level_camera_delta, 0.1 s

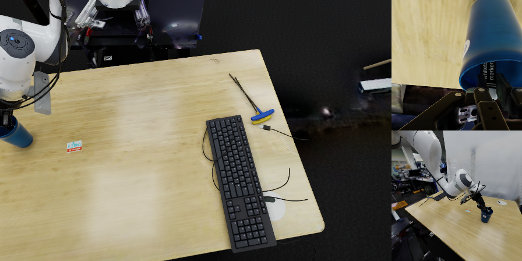R -600 690 385, -58 80 -15, 28 3 -96, 17. Camera 820, 0 89 45, 100 -1 0

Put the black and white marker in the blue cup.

R494512491497500500486
